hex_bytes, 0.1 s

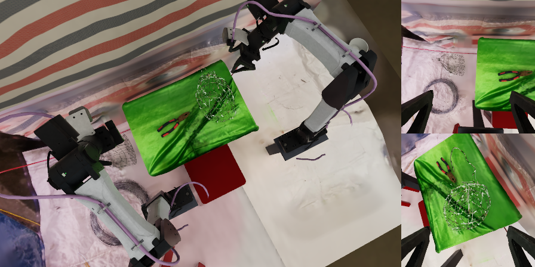R 114 729 389, -58 78 -23, -3 26 97, 90. L -301 652 105, -22 89 41, 89 1 45, 90. Camera 1387, 0 99 17, 100 0 0

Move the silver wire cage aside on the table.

8087F98208148027E8000800800800800800800000
